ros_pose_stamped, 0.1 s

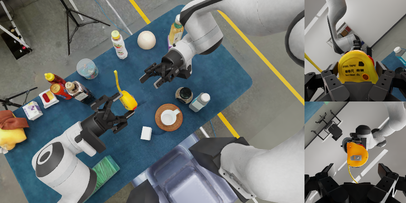R 448 -109 378, -18 97 15, -69 -23 69, 85. L 425 2 399, 4 -100 -1, -71 -2 -71, 72. Camera 276 -6 985, 17 -12 -98, -57 -82 0
right_pose: {position: {x: 0.4483, y: -0.1088, z: 0.3784}, orientation: {x: -0.309, y: 0.576, z: 0.722, w: 0.228}}
right_gripper: {position: 0.0848}
left_pose: {position: {x: 0.4246, y: 0.0020, z: 0.3987}, orientation: {x: 0.284, y: -0.651, z: 0.655, w: 0.257}}
left_gripper: {position: 0.0725}

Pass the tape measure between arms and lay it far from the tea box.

right_pose: {position: {x: 0.4415, y: -0.0785, z: 0.3875}, orientation: {x: -0.307, y: 0.580, z: 0.718, w: 0.232}}
left_pose: {position: {x: 0.4244, y: 0.0019, z: 0.3987}, orientation: {x: 0.285, y: -0.651, z: 0.655, w: 0.257}}
left_gripper: {position: 0.0330}
